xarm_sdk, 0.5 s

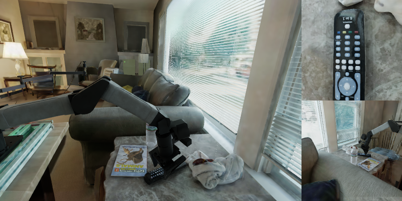R 539 -14 40, 26 19 -95, 31 -95 -10, 73. Camera 349 -488 498, 26 92 -28, 96 -26 4
arm.set_servo_cartesian([538.9, -14.0, 40.0, -173.7, -17.6, 16.0])
arm.set_gripper_position(841)

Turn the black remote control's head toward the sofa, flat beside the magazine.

arm.set_servo_cartesian([549.3, -7.8, 26.2, -175.0, -17.6, 16.0])
